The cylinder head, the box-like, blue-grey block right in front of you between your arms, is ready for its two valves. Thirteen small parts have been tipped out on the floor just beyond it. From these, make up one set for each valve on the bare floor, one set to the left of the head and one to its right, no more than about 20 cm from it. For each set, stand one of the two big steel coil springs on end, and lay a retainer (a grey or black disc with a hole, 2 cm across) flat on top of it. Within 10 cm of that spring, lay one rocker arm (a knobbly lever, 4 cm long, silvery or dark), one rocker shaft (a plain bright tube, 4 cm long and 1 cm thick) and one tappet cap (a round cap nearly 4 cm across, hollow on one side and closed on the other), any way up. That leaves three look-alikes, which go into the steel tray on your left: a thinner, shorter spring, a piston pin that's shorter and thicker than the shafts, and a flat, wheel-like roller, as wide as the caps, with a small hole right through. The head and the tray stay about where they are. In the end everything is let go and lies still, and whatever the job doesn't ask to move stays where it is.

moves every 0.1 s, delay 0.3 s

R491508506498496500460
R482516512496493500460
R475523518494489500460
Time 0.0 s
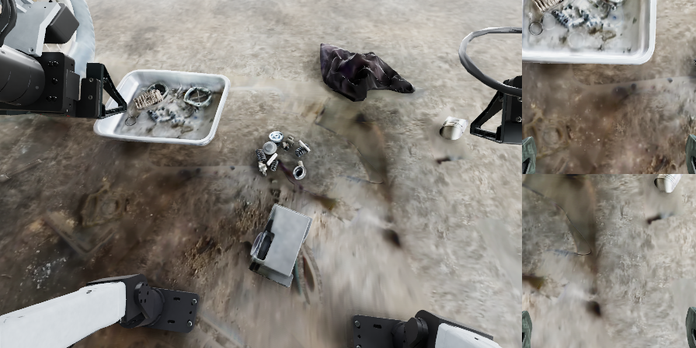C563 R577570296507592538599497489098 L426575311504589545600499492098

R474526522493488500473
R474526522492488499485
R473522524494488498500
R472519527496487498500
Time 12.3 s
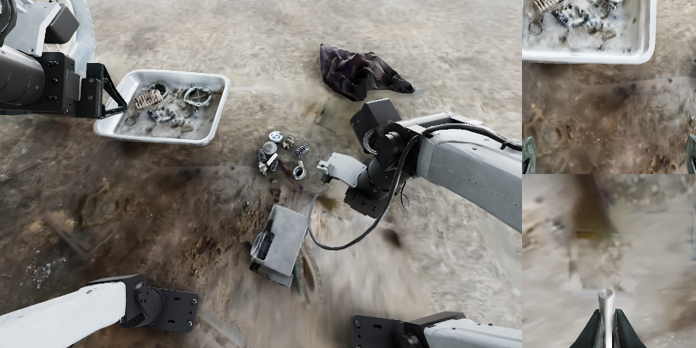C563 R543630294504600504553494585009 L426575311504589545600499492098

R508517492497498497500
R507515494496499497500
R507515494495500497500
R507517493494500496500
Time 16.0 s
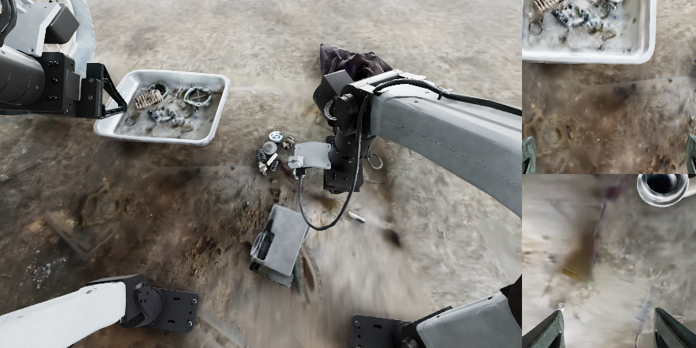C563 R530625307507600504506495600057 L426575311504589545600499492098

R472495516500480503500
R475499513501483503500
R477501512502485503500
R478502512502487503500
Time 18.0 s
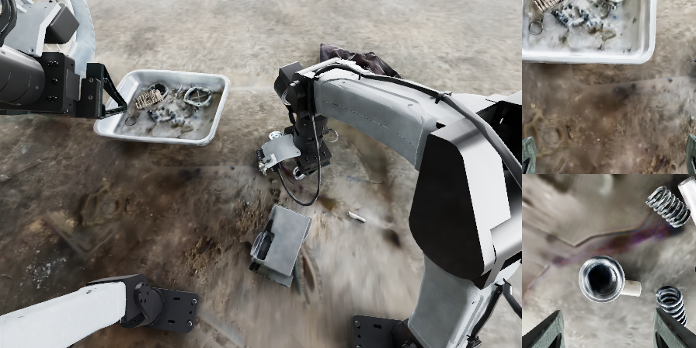C563 R516632320504600506464496593057 L426575311504589545600499492098

R493502495
R495501497
R498500498
hold
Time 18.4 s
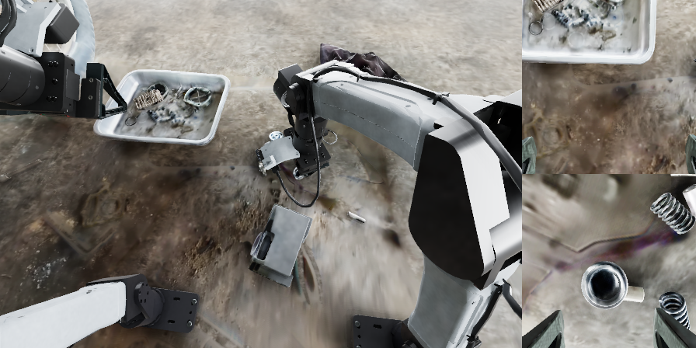C563 R515632319503600505463496593057 L426575311504589545600499492098

hold
hold
hold
R500506500500501500500
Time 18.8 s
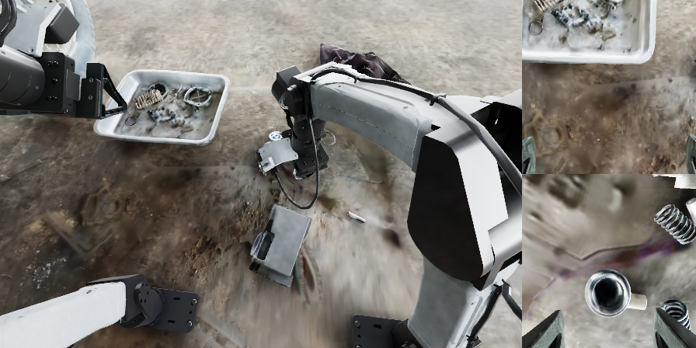C563 R514633318502600504462497593057 L426575311504589545600499492098

R500512500500502500500
R501515499
R501512498
R501511498498502499500
R501511498
R501512499
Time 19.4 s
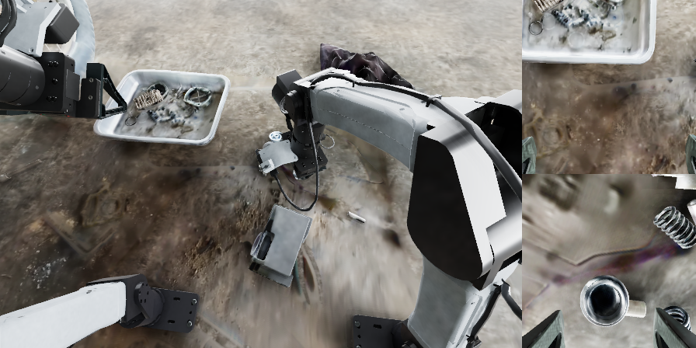C563 R514635318501600505463496593057 L426575311504589545600499492098

R501512498
R501511498
R501510498
R501508499
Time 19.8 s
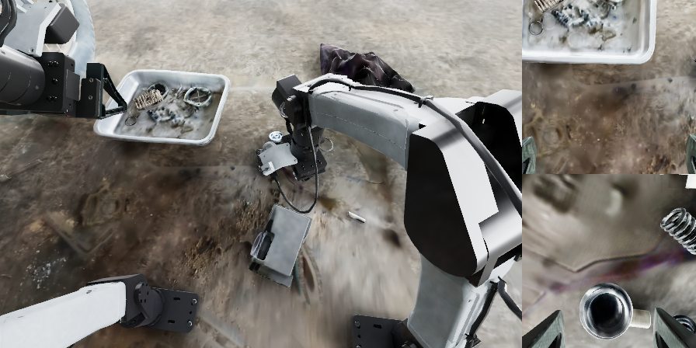C563 R514638318501600505463496593057 L426575311504589545600499492098

R501506499
R501505499
R501504499
R501504499
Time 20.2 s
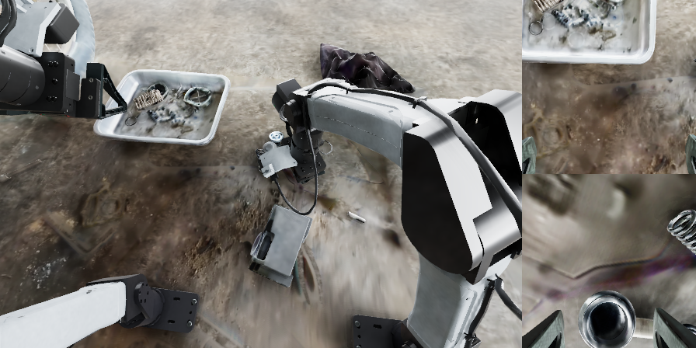C563 R514640318502600505463496593057 L426575311504589545600499492098

R501503499
R500502499
hold
hold
hold
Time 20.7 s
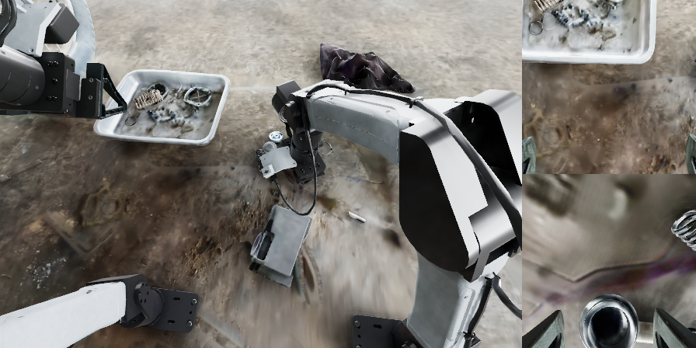C563 R514641318502600504464497593057 L426575311504589545600499492098

R500500500500500500467
R500500500500500500467
R500500500500500500484
R500500500500500500491
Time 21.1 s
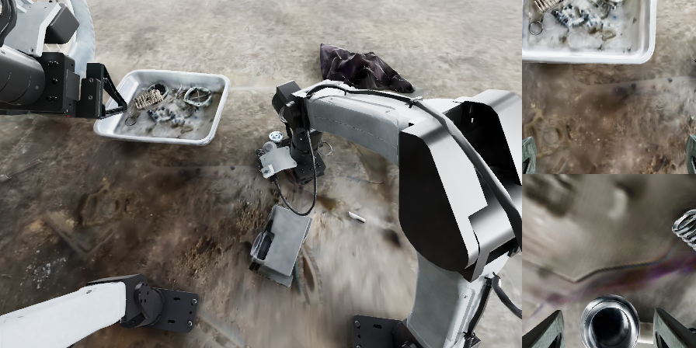C563 R514641318502600504464497593049 L426575311504589545600499492098

R500500500500500500491
R500500500500500500491
R498479505504500501490
R495458510507500503490
R495448511507500503490
R494440513509500504490
R494438513511500505490
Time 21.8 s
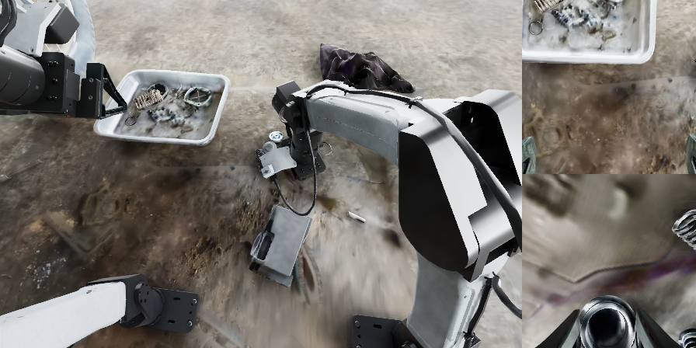C563 R514640317503600503464498593035 L426575311504589545600499492098

R495440511510500505490
R496460508507500503490
R497478506505500502490
R499490502503500501490
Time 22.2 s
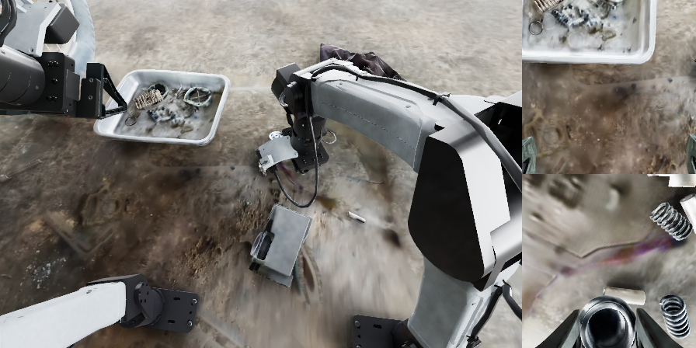C563 R514630318502600504464497593035 L426575311504589545600499492098

R500494501502500500490
R501497499500500500490
R501500498
R501500498
R501502498499500499490
R501502499
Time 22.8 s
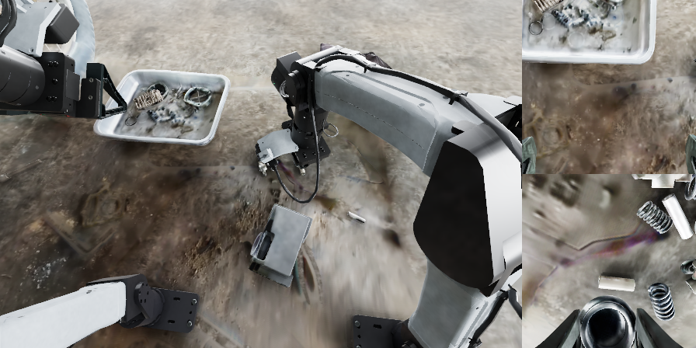C563 R514626319501600506465495593035 L426575311504589545600499492098

R501504499499500499490
R501503499
hold
hold
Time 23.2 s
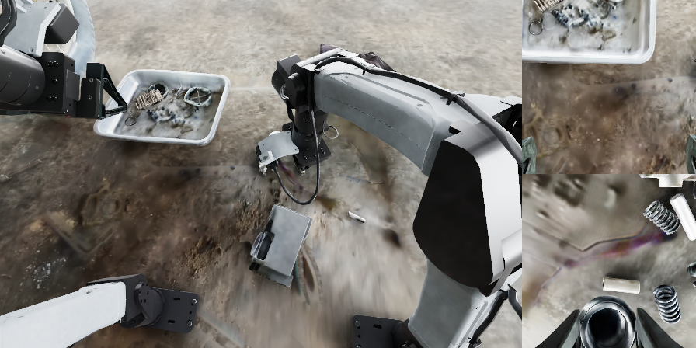C563 R514627318502600505465496593035 L426575311504589545600499492098

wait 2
R505493489502500501490
R510487478505500502490
R516485468505501503490
R516479468506502505490
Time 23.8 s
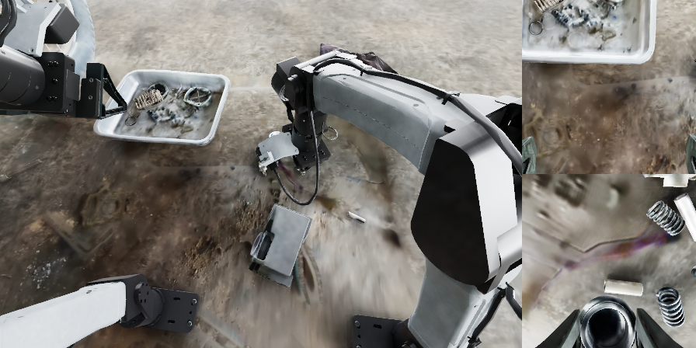C563 R514629318502600503465498593035 L426575311504589545600499492098

R517484467505503506490
R511490478503503505490
R511493477501505508490
R512494474501508512490
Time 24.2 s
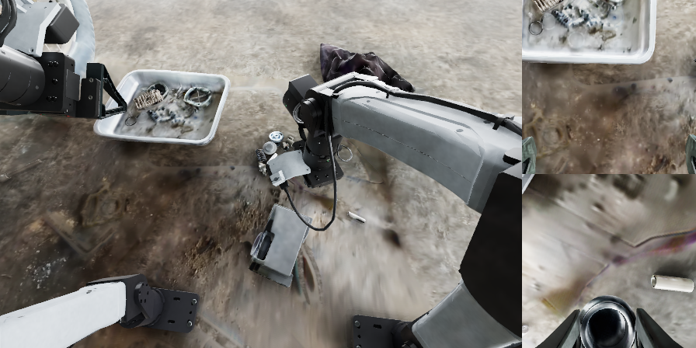C563 R520628306501600504465496594035 L426575311504589545600499492098

R516494469500510514490
R514492468500511516490
R513494467500511516490
R511495468500510516490
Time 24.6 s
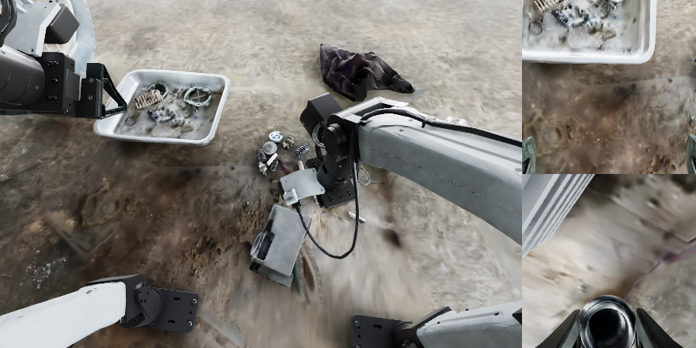C563 R524630296496600503470496595035 L426575311504589545600499492098

R511495468501510516490
R511496468501510517490
R511496468501509516490
R509498469502509516490
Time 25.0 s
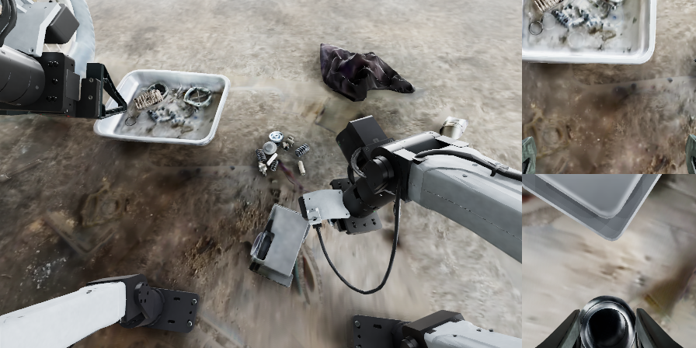C563 R531631284483599502482495598035 L426575311504589545600499492098

R509500468502508516490
R508501469501506515490
R504500477502503512490
R502505486504502510490
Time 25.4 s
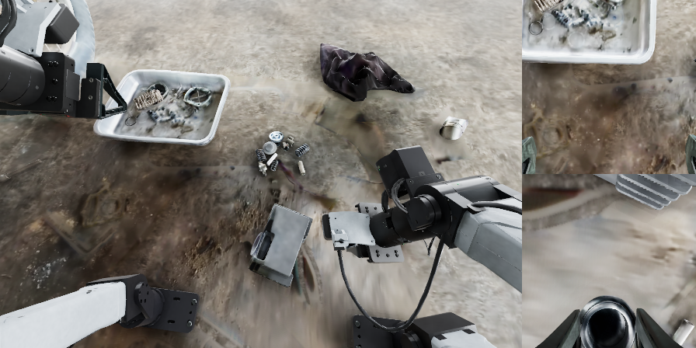C563 R537632272470595504497495600035 L426575311504589545600499492098

R501508492505501509490
R501510494504501508490
R500508498506501507490
R499503500505500505490
